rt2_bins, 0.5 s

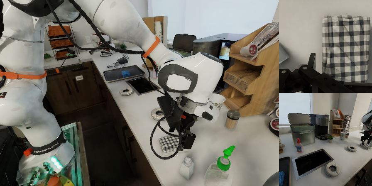R 461 -248 35, -23 11 -97, 30 95 4, 88. Camera 202 -547 484, 34 80 -49, 90 -43 -9

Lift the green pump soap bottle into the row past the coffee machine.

0 126 98 167 90 101 80 0
